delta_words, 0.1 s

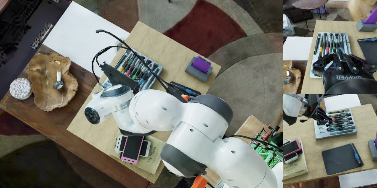R -38 1358 390, 38 72 58, 85 -1 -53, 17. Camera 1643, 0 97 24, 100 0 0

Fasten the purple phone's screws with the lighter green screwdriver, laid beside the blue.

R left 9 down 9 tipaway 1 close 1
